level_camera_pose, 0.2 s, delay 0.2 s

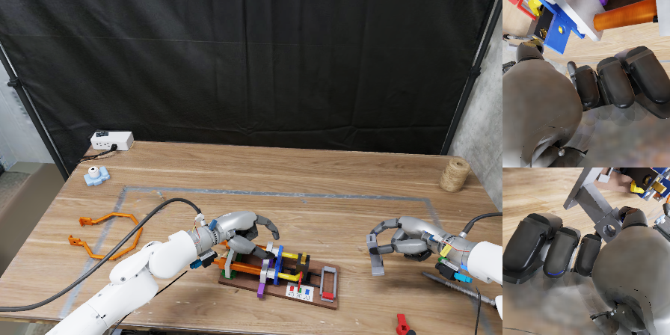R 305 687 498, -65 76 -5, -27 -29 -92, 32, tips -73 -143 230, -71 -184 231, -31 -138 134, -12 -143 127, 7 -146 125. L 60 709 509, 68 71 -17, 24 0 97, 44, tips -55 144 221, -55 199 221, -18 147 127, 0 152 117, 17 159 112. Camera 836, 1 66 75, 100 -1 0
R576672374435576495473471408032t500500500i500500500m500500500r500500500l500500500 L515677377568571483524500597044t500500500i500500500m500500500r500500500l500500500

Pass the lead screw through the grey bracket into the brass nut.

R559673371414552506476471407018 L515677378568571483524500597048
